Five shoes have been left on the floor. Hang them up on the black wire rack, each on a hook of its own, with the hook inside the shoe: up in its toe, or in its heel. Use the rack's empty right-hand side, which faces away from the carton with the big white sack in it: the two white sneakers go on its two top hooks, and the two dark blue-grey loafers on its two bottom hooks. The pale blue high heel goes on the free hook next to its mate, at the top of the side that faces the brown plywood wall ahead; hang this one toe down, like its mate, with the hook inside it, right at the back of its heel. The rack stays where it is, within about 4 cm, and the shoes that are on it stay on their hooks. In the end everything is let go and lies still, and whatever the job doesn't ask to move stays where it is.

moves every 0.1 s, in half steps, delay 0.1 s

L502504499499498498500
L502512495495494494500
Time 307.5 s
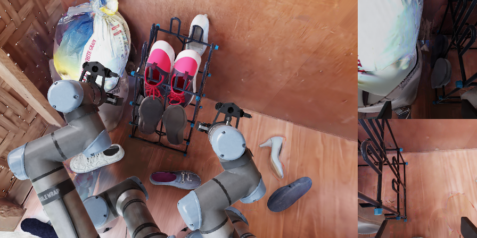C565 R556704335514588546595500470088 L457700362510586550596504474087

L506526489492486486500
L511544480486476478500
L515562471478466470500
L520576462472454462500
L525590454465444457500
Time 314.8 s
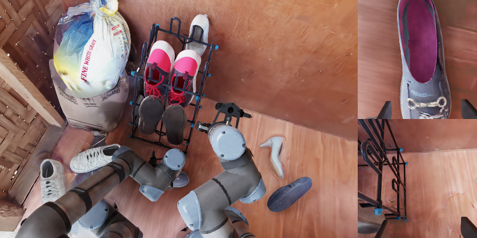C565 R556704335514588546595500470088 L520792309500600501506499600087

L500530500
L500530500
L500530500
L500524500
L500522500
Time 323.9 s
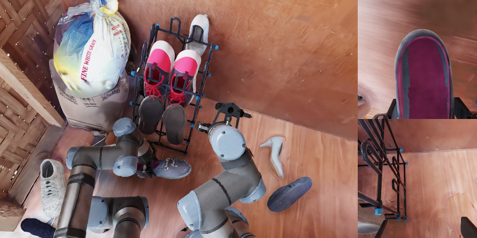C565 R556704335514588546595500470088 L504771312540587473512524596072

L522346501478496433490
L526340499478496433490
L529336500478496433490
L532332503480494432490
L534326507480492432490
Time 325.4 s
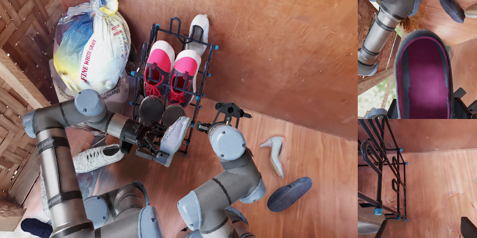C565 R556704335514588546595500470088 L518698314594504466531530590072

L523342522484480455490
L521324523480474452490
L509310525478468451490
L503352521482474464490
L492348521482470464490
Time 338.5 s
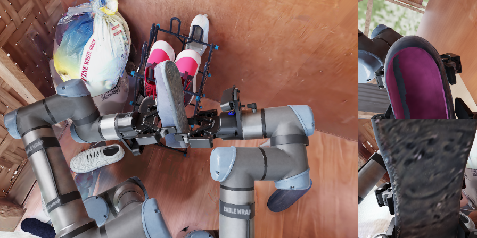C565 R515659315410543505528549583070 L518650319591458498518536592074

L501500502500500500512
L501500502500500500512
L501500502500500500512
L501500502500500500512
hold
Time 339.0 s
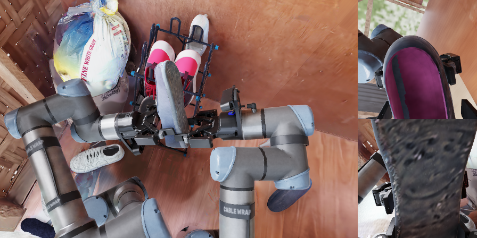C565 R515659314410543505528548583070 L518650319591458498518536592086

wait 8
R507496501 L494504501
R513494501 L487506499
R518490501 L480508500
R521490502 L478510499
R521490502 L478510499
R520492500 L480510500
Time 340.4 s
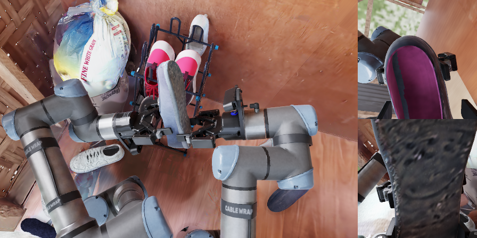C565 R517658314410543505528548583070 L517650319591458498518536592086

R518492501 L484510498
R515494500 L485508500
R513494501 L487508499
R513494501 L487506499
R512494501 L488506499
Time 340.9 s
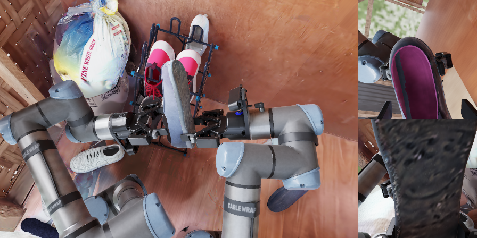C565 R519656314410543505528548583070 L514652319591458498518536592086

R512496501 L488506499
R512496501 L490506498
R510496502 L491506500
R510496502 L491506500
R510496502 L491504500
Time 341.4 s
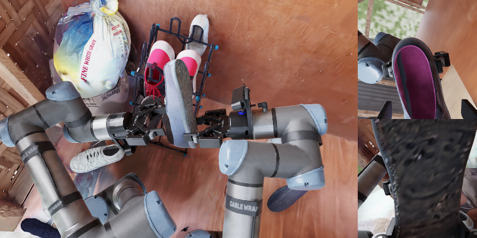C565 R521656314410543505528548583070 L512652319591458498518536592086

R509498500 L493504499
R507498501 L493504499
R507498501 L493504499
R507498501 L493504499
R508496503 L493504499
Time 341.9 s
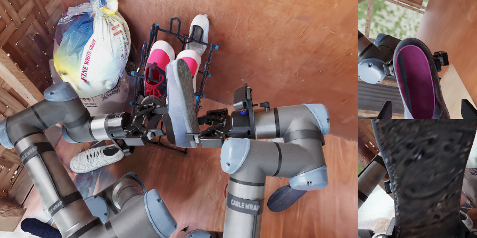C565 R522655314410543505528548583070 L511653319591458498518536592086

R510496502 L493504499
R510496502 L493506499
R507498501 L493504499
R505500502 L496504500
hold
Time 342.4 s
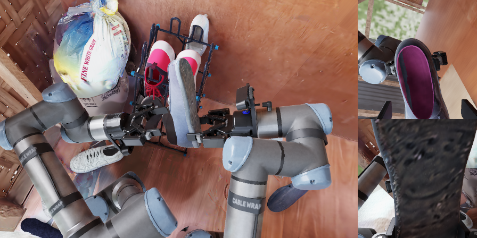C565 R523655314410543505528548583070 L510653319591458498518536592086

hold
hold
hold
R520512511507502497490
R568542535527510486490
R636582559549520471490
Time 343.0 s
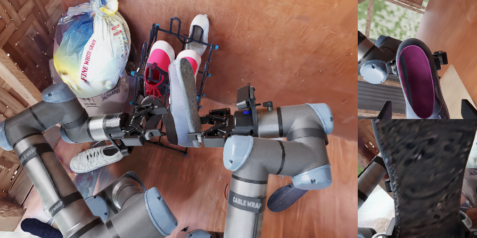C565 R524655314410544506529548583070 L510654319591458498518536592086

R700618574564526458490
R674602560556522464490
R689604549554522458490
R659586531543518463490
R616562520530514473490
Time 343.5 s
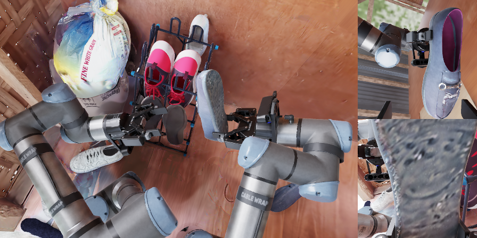C565 R548669323420553529544518588070 L510654319591458498518536592086

R577540511519510483490
R542524505511506491490
R521512502505502496490
R509506500
R504504498
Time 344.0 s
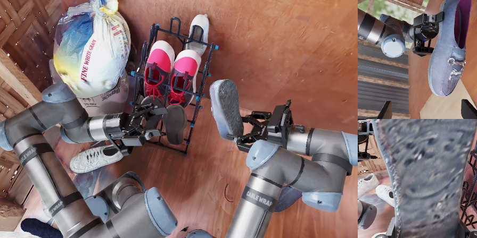C565 R560675325427557538549504587070 L510654319591458498518536592086

hold
hold
R506514513499500498490
R525546546498498495490
R555598593496496486490
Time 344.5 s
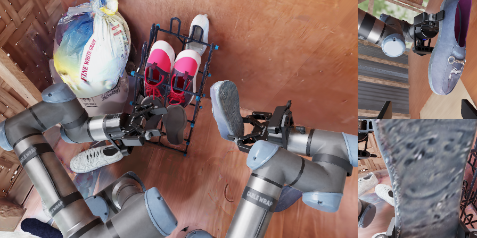C565 R561676326428557538549504587070 L510654319591458498518536592086

R587662643493494479490
R577644626494494483490
R594698650492492477490
R570654611494494483490
R587710634492490477490
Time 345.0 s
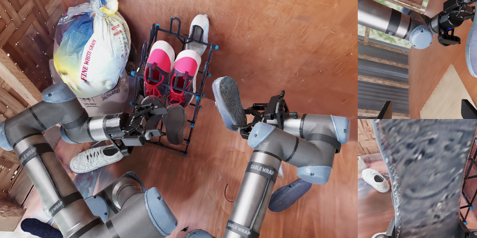C565 R572696343432565535547502588070 L510654319591458498518536592086

R566666602494492483490
R581726621492490477490
R561678591494492483490
R574732600493490479490
R554680572494492483490
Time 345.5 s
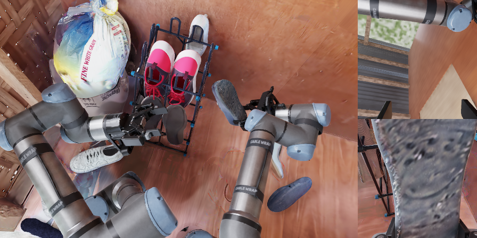C565 R583725360438573529543501590070 L510654319591458498518536592086

R561722578493490479490
R563742570493490479490
R549696555494492483490
R545690546494492483490
R532648532496492486490
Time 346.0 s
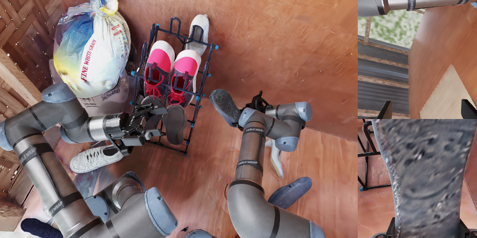C565 R593757371444580524539500592070 L510654319591458498518536592086

R521604521496494491490
R510564513498496495490
R503534507
R500516504
R500508504
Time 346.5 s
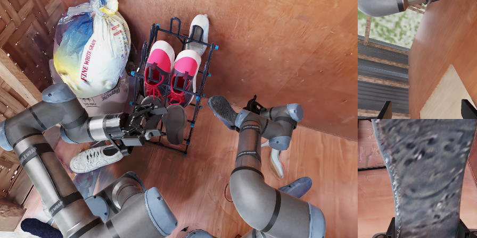C565 R596772374448583521537500593070 L510654319591458498518536592086

R499504503
hold
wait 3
R488486508
R478474514499496498490
R470464520
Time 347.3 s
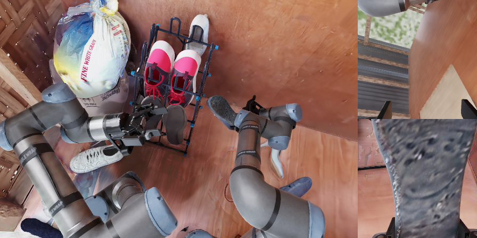C565 R596773374448583521536500593070 L510654319591458498518536592086

R463456525497494499490
R460452527497494497490
R458450528497494497490
R458450528497494497490
R458448528497494497490
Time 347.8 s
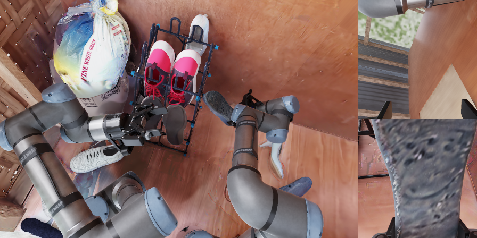C565 R590768378448583518534501594070 L510654319591458498518536592086

R457448526497494497490
R456448524497494497490
R455448522494496496490
R454448521492496497490
R454448519489498496490
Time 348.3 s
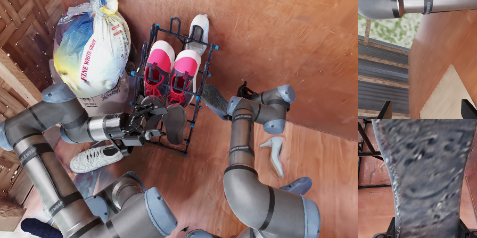C565 R583761382449585514531503595070 L510654319591458498518536592086

R453448517489500494490
R452448515489500494490
R452448515489500494490
R452456511490500498490
R453462508492502501490
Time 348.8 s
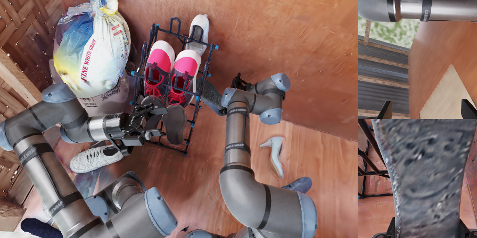C565 R576754385451587509530508595070 L510654319591458498518536592086

R456470505494502505490
R454478501495504509490
R453486499498504514490
R454490496500504515490
R454500495504504518490
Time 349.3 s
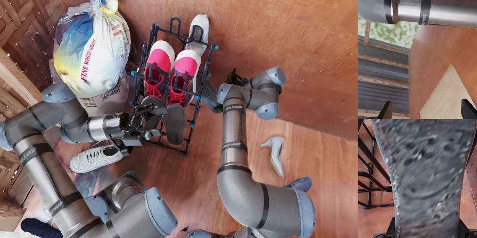C565 R569750386448585507531512594070 L510654319591458498518536592086

R454506495508502518490
R457508493508502518490
R463518495513502518490
R467524495515500519490
R472528497517500519490
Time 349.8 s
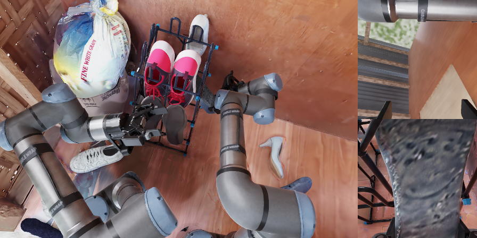C565 R563751385440580510531511594070 L510654319591458498518536592086

R481534497515500519490
R488538499512500521490
R495540498510502522490
R497544499506502524490
R499546498506502524490
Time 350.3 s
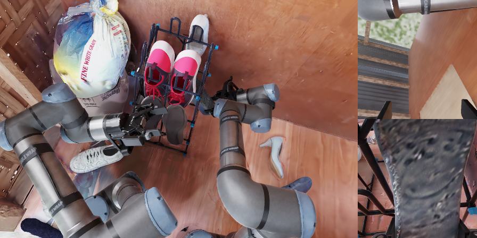C565 R560756385433572516530508595070 L510654319591458498518536592086

R500544500505502522490
R502546499505502522490
R502546499505504522490
R501546497507504521490
R503546497507506521490
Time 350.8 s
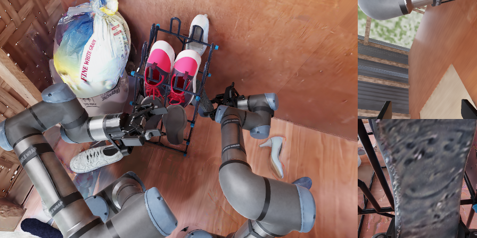C565 R559763385425563519530508595070 L510654319591458498518536592086

R503546497509508520490
R503544497510508517490
R504544494510510517490
R504546494512510517490
R504544494511510515490
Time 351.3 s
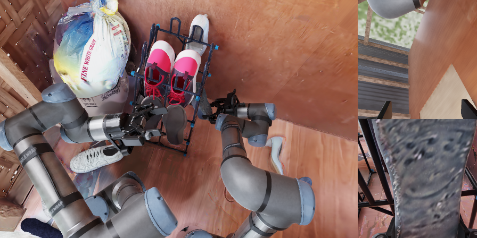C565 R559770385420555524533507594070 L510654319591458498518536592086

R505542496511510515490
R505542496510510513490
R505540496509508511490
R505540496509508511490
R505530498506506508490
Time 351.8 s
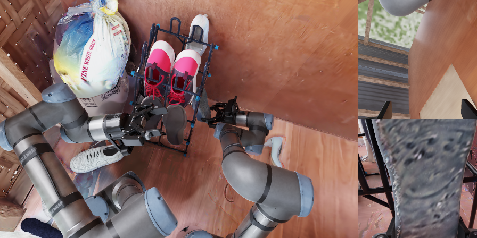C565 R560776385418547531537504593070 L510654319591458498518536592086

R505530498505506506490
R505528498505506506490
R505526498505504506490
R505524498505504506490
R504524498505504506490
